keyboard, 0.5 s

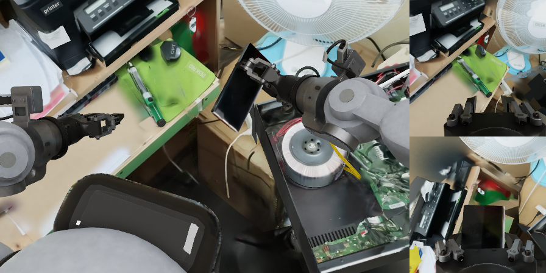R 90 839 565, -46 63 63, 69 70 -19, 77. L -183 868 490, 39 69 61, 92 -34 -20, 46. Camera 1042, 0 89 46, 100 0 0

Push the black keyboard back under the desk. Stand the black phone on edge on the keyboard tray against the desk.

R> a30 f10 w3 i3 e7 j11 x12 L> d41 r31 w6 i4 e12 l3 x8
